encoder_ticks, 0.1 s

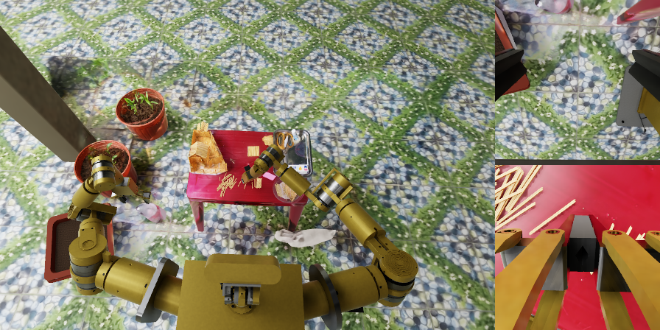R joints -26 97 44 -43 31 82 23, 522 -2 18, 27 15 -95, 47 -88 -1, 0. L joints 34 48 -63 -115 -78 136 -70, 345 495 119, 0 2 -100, 2 -100 -2, 91. Camera -87 -4 1323, 47 0 -88, 3 -100 2
1754,3148,2552,1557,2398,2984,2304,0,2435,2599,1332,743,1166,3594,1250,91

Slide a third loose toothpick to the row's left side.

1756,3147,2550,1559,2396,2987,2302,0,2435,2599,1332,743,1166,3594,1250,91
